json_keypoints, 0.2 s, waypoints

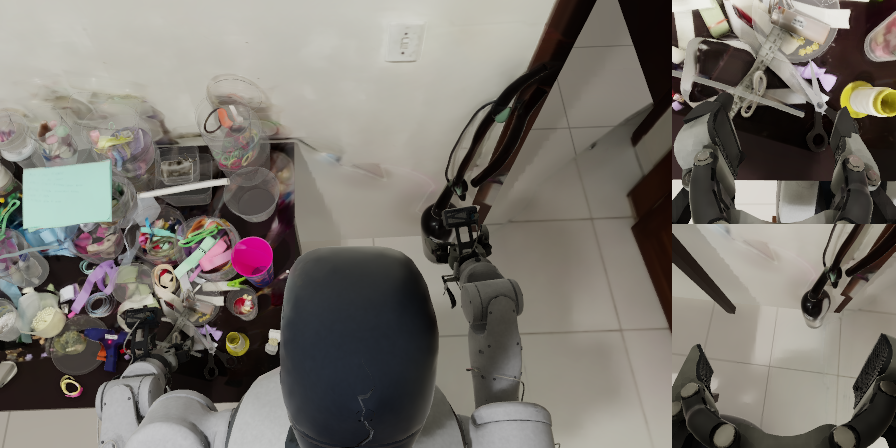R 461 -236 195, 80 14 -58, 18 -98 0, 121. L 220 387 120, 59 0 -81, 12 -99 8, 72. Camera -29 -1 1345, 41 2 -91, 2 -100 -2
{"right": {"points": [365.1, -253.2, 264.4, 448.6, -166.7, 194.6, 474.0, -305.0, 195.2]}, "left": {"points": [149.1, 386.8, 216.6, 225.4, 341.7, 123.6, 214.4, 432.4, 115.9]}}

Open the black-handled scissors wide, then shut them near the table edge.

{"left": {"points": [157.3, 313.4, 185.6, 213.8, 302.1, 76.8, 188.9, 351.0, 72.7]}}
